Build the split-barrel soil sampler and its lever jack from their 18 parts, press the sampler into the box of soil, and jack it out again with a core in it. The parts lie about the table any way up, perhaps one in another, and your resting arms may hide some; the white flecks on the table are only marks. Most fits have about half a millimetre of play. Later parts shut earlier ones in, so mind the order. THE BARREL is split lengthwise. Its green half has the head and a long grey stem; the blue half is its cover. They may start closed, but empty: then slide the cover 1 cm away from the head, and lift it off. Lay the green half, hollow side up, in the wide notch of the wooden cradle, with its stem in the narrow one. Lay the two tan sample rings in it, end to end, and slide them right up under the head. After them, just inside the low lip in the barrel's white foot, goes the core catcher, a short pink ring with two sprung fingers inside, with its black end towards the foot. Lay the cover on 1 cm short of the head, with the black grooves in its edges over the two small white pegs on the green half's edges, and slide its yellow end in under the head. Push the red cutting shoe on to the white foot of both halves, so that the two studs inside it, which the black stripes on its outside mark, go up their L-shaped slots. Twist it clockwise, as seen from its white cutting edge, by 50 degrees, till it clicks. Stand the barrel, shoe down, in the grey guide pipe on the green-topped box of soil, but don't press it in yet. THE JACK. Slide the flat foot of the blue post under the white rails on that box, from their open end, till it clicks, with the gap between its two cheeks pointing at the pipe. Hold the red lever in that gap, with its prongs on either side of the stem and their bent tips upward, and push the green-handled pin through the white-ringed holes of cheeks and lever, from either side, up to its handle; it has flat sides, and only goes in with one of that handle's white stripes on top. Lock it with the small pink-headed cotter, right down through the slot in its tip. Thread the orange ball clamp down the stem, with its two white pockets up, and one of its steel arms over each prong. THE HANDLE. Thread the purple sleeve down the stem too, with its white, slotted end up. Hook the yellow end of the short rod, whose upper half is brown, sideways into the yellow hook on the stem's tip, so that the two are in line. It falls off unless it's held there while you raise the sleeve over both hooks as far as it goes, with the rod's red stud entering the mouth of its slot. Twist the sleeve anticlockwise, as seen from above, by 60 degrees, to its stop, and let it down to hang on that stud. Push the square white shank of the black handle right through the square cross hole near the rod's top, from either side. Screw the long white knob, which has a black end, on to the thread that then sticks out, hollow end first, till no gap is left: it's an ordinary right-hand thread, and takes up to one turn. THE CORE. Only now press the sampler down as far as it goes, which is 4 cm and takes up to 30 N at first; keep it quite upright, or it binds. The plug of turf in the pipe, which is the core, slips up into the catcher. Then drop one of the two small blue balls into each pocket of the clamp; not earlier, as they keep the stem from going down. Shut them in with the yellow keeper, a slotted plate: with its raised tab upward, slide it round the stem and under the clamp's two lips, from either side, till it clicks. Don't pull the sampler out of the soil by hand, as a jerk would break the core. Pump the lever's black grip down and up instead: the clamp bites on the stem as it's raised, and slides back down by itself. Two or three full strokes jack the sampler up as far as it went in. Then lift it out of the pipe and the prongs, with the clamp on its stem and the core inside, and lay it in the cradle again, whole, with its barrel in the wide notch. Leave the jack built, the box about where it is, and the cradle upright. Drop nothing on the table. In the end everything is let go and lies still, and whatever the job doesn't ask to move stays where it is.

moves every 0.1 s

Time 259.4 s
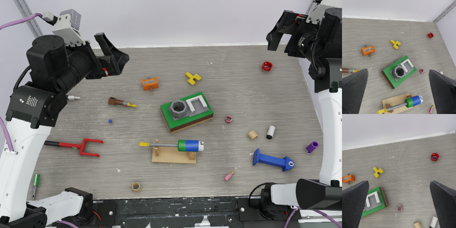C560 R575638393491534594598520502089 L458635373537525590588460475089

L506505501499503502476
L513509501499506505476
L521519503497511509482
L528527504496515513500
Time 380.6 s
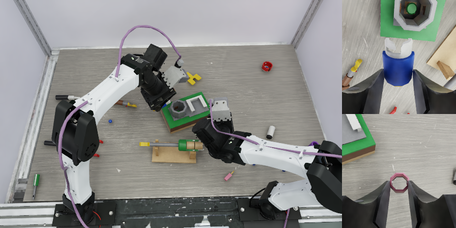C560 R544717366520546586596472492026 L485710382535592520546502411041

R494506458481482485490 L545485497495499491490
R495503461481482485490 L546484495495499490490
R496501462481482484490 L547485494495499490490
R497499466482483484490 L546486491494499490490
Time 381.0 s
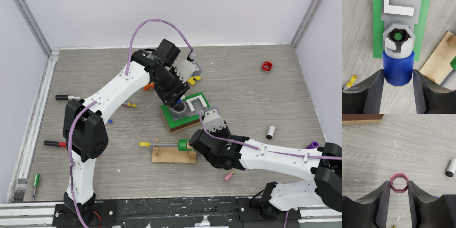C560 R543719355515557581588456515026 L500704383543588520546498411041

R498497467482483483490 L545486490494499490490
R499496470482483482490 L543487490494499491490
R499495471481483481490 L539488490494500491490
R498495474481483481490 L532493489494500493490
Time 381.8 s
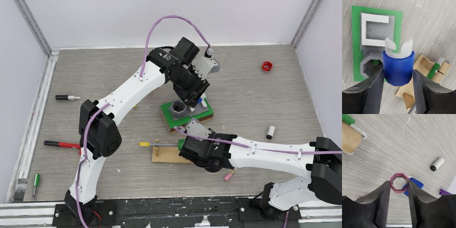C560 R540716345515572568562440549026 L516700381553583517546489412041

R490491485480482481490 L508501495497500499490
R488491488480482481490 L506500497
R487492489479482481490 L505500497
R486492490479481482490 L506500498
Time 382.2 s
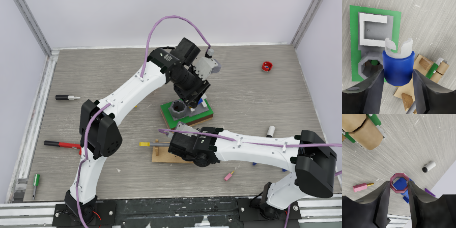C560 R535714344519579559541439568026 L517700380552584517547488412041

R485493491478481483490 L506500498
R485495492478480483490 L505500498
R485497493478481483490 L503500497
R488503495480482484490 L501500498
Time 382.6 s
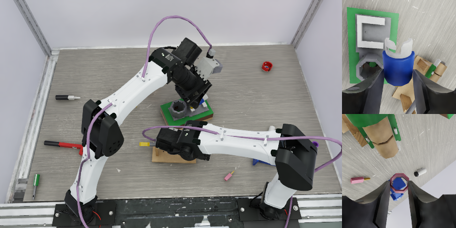C560 R529714345521583551522445581026 L518700380553583515546487412041

R491506497482484485490
R495507497485487488490
R500506497489492491490
R503505497492496494490
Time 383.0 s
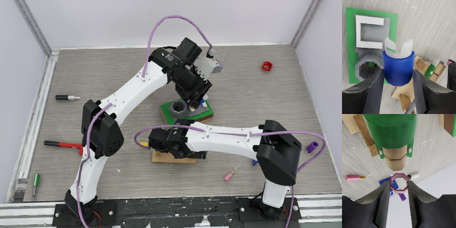C560 R525717346525586545504453588026 L518700380553583515546486412041

R504504497494498496490
R503506497494499497490
R503506496495500498490
R503507496495500499490
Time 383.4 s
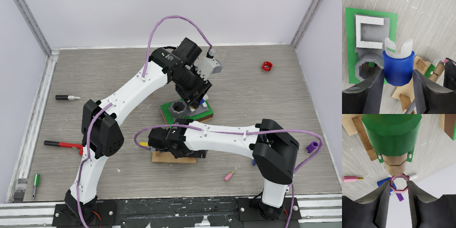C560 R525719347527586544501454589026 L518700380553583515546486412041

R503508496495501499490
R504507495495501498490
R504505494495501498490
R504503492495500498490
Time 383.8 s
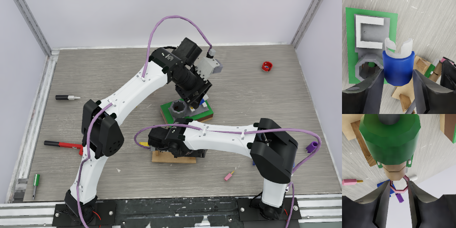C560 R525720348526586544501454589026 L518700380553583515546486412041

R504502492495500498490
R505502492495501498490
R505502492495501498490
R504502492496501499490
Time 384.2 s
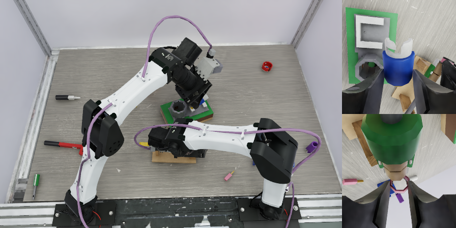C560 R525721348526586543501455590026 L518700380553583515546486412041

R504502493496501499490
R504500495
R504499497
R503499499
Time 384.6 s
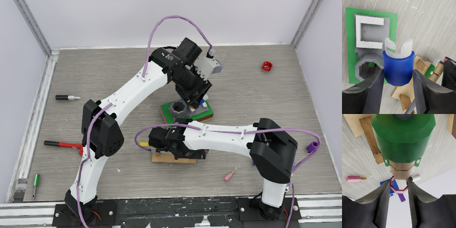C560 R526721346527588540501458591026 L518700380553583515546486412041

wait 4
R496498504
R492498506502501501490
R491498507
R488498507
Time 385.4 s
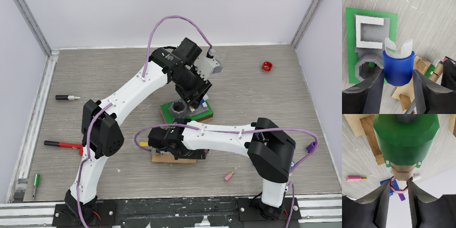C560 R526722346529587539501459591026 L518700380553583515546486412041

R487497506
R488496505502501501490
R487497505
R486497504
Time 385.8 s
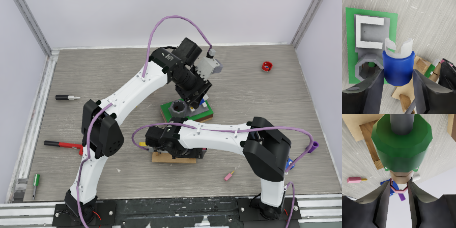C560 R524722347530587539501459591026 L518700380553583515546486412041

R488498503502500500490
R489499502
R490499501
R491499501502500501490
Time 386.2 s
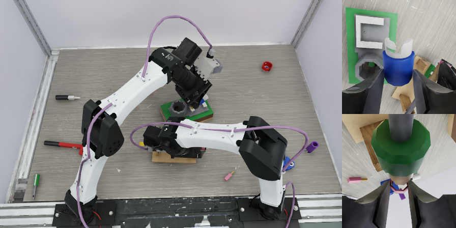C560 R523722347531587538501459591026 L518700380553583515546486412041

R491499501
R491499502
R491499501
R490499501
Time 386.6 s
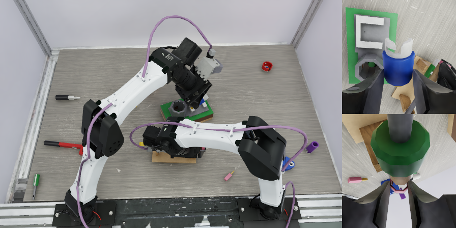C560 R523722347532587538502459591026 L518700380553583515546486412041

R491499501
R493499501
R495499501
R497499501
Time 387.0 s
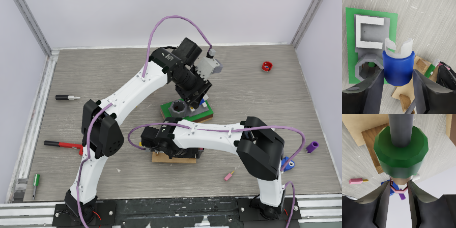C560 R522722347531587539502459591026 L518700380553583515546486412041

R498499502
R499500502
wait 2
R500499503
R501499504
R501499504
R501499503
R501499503
R501499502
R501499502
R501499502
R501499502
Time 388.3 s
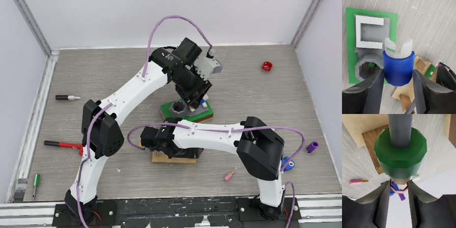C560 R521722347530587539501458591026 L518700380553583515546486412041

R501499502
R501499501
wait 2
R500499501500501500490
R499500502
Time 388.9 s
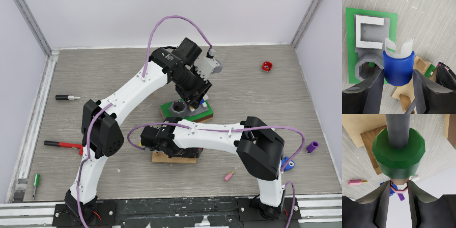C560 R521722347530587540501458591026 L518700380553583515546486412041

R499501502
R498502502
R499504501499501499490
R499505501
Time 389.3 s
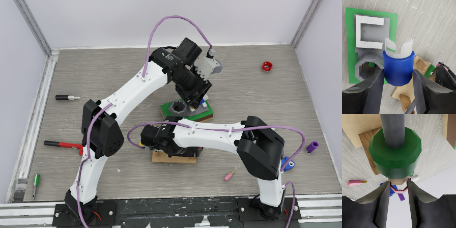C560 R521722348530587540502458591026 L518700380553583515546486412041

R500505501
R500506501499501498490
R500506501
R500506501
